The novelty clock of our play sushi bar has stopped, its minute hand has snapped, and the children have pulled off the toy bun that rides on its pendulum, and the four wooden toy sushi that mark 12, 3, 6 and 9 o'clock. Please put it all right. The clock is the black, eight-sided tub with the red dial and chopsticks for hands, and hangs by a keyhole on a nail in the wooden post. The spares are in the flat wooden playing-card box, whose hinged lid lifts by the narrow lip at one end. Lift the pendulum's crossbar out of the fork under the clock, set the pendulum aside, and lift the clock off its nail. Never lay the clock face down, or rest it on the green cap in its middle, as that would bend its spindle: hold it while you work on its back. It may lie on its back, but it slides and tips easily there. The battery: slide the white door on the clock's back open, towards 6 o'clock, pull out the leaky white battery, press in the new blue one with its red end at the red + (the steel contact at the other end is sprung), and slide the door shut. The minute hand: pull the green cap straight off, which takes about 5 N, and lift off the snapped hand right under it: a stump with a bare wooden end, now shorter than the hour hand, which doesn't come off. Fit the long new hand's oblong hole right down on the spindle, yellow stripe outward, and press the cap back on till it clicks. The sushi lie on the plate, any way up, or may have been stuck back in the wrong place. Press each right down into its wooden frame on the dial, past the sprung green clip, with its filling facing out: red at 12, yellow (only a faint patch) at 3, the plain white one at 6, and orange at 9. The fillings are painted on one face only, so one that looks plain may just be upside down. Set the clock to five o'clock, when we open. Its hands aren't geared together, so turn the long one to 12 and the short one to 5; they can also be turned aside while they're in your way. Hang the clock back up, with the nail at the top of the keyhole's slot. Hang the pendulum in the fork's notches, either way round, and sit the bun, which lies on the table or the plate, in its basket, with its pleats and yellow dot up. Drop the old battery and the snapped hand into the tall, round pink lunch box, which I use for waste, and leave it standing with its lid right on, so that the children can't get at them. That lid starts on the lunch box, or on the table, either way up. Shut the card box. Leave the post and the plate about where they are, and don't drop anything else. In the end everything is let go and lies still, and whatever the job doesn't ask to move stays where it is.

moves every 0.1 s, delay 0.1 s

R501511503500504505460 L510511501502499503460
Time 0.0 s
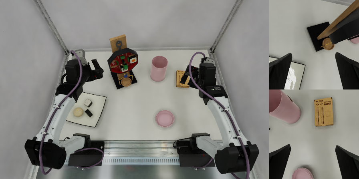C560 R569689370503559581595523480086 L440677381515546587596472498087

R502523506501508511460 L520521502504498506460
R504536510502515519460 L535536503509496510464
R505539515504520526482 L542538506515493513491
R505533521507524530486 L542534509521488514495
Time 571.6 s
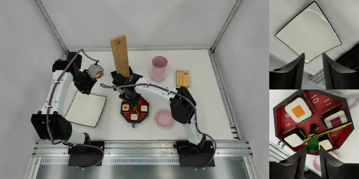C560 R491720347488599509558500582022 L430694359524595518564499423034

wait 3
R500503501
R500506501
R500508501
R501508500
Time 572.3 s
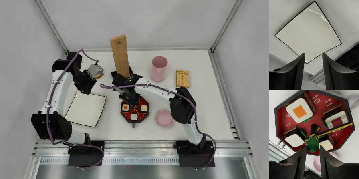C560 R491721347488599509558500582022 L430694359524595518564499423034

R501506500
R500504501
R500503501
R500503501
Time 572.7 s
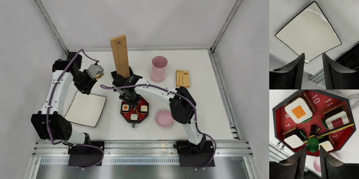C560 R491722347488599509558500582022 L430694359524595518564499423034

R500503501
R500503501
R500503501
R500503501
R500502501
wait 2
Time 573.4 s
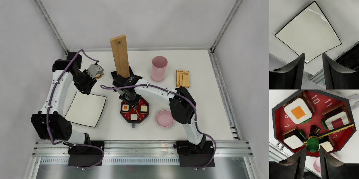C560 R491722347488599509558500582022 L430694359524595518564499423034

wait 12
R499503500
R499506500
R499508500
R500511501
R500512501
R500513501
R499510500
R499510500
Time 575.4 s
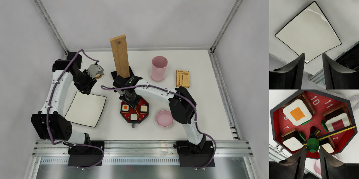C560 R491724347487599509558500582022 L430694359524595518564499423034

R499511500
R500513500
R500514500
R500515500
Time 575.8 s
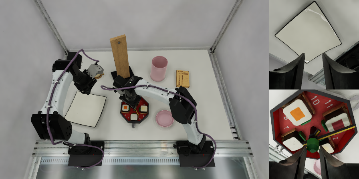C560 R491724347487599509558500582022 L430694359524595518564499423034

R499515501
R499515501
R500515500
R499515500
R499515500
R499515501
R500515501
R500515501
R499515500
R499515500
R499515500
R500515501
R500515501
R500515501
R499516500
R499516500
R499517500
R500517501
R500518501
R500518501
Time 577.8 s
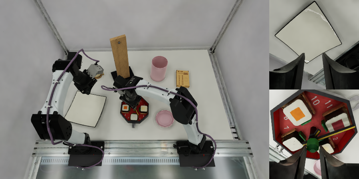C560 R491724347486599510558500581022 L430694359524595518564499423034

R499518500
R499518500
R499518500
R500518501
R500518501
R500518501
R499518500
R499518500
R499518500
R500518501
R500518501
R500518501
R499518500
R499518500
R499518500
R500518501
R500518501
R500518501
R499518500
R499518500
R499518500
R500518501
R500518501
R500518501
R499518500
R499518500
R499518500
R500518501
R500518501
R500518501
R499518500
R499518500
R499519500
R500519500
R500519501
R500519501
R500519501
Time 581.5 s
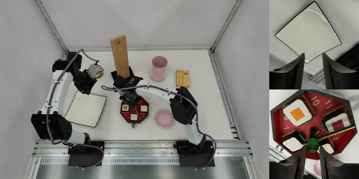C560 R491724347486598510558500581022 L430694359524595518564499423034

R499519500
R499519500
R499519500
R500519501
R500519501
R500519500
R499519500
R499519500
R500519500
R500519501
R500519501
R500519500
R499519500
R499515500
R500512500
R500508501
R500505501498500498490
R500505501
R499505500
R499505499
R499505499
R499505500
R499505500
R499505500
R499505500
R499505500
R499505500
R499505500
R499505500
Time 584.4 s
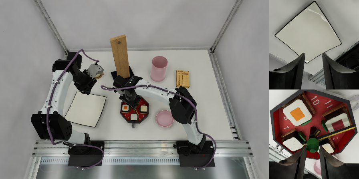C560 R491724347487599509558500581022 L430694359524595518564499423034

R499505499
R499505499
R499505499499500500516 L500500500500500500494
R499505500499500500516 L500500500500500500494
R499505500499500500515 L500500500500500500495
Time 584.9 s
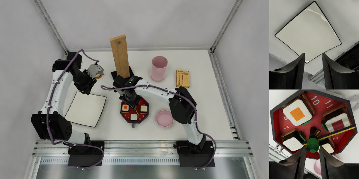C560 R491725347487599508558501582035 L430694359524595518564499423029

hold
R501496500
R501496500
R501496500
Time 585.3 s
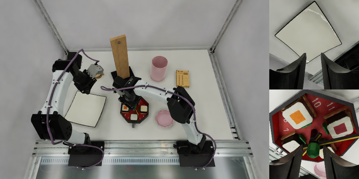C560 R491726347488599507558501582037 L430694359524595518564499423028

R501496500
R501496499
R501496499
R501495499
R501495500
R501494500
R501493500
R501493500
R501492500
R501491499
R501491499
R501490499
R501489500
R501489500
R501480500
R501471500
R501461499
R503457498
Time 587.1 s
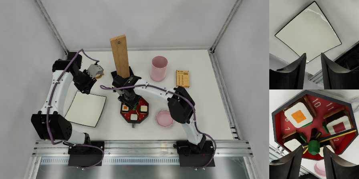C560 R489722347486599508558501582037 L430694359524595518564499423028

R513457498500501498500
R523458499499503497500
R546466504500510497500
R565469511502517499500
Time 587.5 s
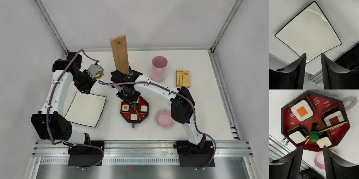C560 R491713348487599508559501581037 L430694359524595518564499423028

R580471516505523501500
R582473519506525502500
R575478522508526503500 L512506501501500498500
R572484524509526502500 L524512502502500496500
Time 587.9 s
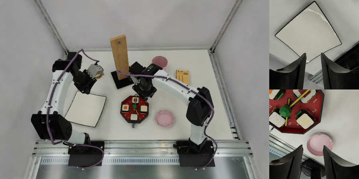C560 R515706352487598513577502564037 L430694359524595518564499423028

R572489524509527501500 L544520504505500493500
R573488524509528500500 L561522506509500490500
R573486524509529500500 L571520510513499488500
R574485524509529500500 L574515514515497487500
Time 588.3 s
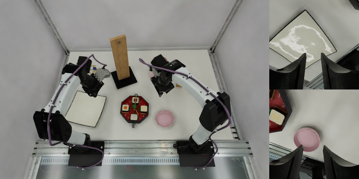C560 R537703359490597522592501540037 L443704357527595517561496421028

R575485523509529500500 L575513519515495486500
R575485522508528499500 L575513521515494486500
R573483522507526499500 L574515521514493487500
R572481522507524499500 L573519522512493489500
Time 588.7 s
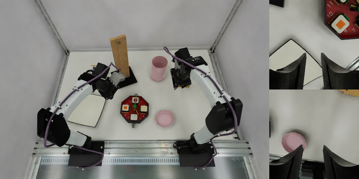C560 R560700367496596529600501510037 L465710359538589525560497420028

R562479520506516499500 L559524521510493491500
R553477519505507498500 L544527519509493493500
R531485511 L524516516508494494500
R515494503499497498500 L513504516508494495500
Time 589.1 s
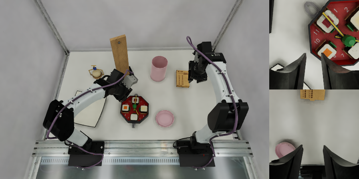C560 R578694374502593537600501492037 L479720360541586529562497421028

R504499497498496499500 L509496514507496496500
R501498496498497499500 L507495511506497497500
R500498497498497499500 L505497507504498499500
R500498497 L504498506504499499500
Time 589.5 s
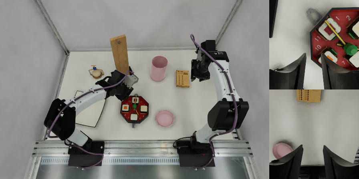C560 R579694373502593536600501494037 L480720362543584533564498423028

R501498497 L504498505503499499500
R501498498 L504498505503499499500
R501497498 L504498505503499499500
R501497498 L504498505503499499500
R501497498 L504498505503499499500
R501497498 L504498505503499499500
R501497498 L504498505503499499500
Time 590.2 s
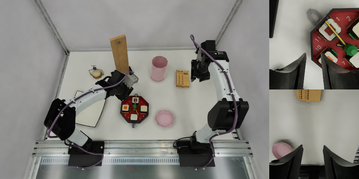C560 R579695373502594535600501494037 L480720362543584533564498423028

R501498499 L504498504503499499500
R501498499 L503499503
hold
hold
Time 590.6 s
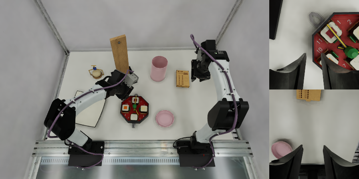C560 R579694373502594534600500496037 L481719364543583536565499424028

hold
L500502499
L500502499
hold
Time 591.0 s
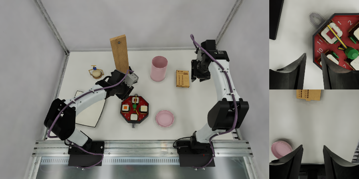C560 R579694373502594534600500496037 L481719364543583536565499424028

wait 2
L501512500
L502522502
L502521502501500500500
L502521503
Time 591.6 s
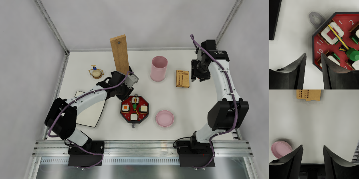C560 R579694373502594534600500496037 L481723364543583535565499424028

L504515505503500498500
L505511506503500498500
L504512505502500498500
L503510505
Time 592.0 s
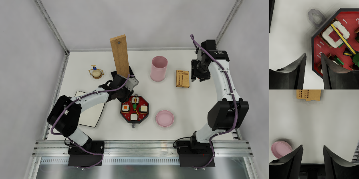C560 R579694373502594534600500496037 L481729364542583536565499424028

L503509504
L502505503
L502505503
L502505502
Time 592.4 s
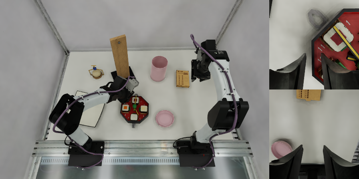C560 R579694373502594534600500496037 L481732364543583536565500424028

L502508502
L501509501
L501506501
L501502501
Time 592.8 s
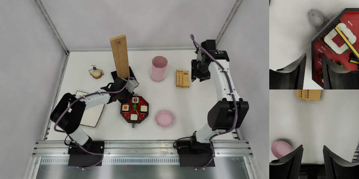C560 R579694373502594534600500496037 L481735364543583536565500424028

L501499502
hold
hold
L500500500500501500472
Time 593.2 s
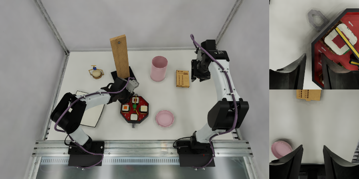C560 R579694373502594534600500496037 L482735365543582537565500424028

L500500500500501500472
L501500500500501500482
hold
hold
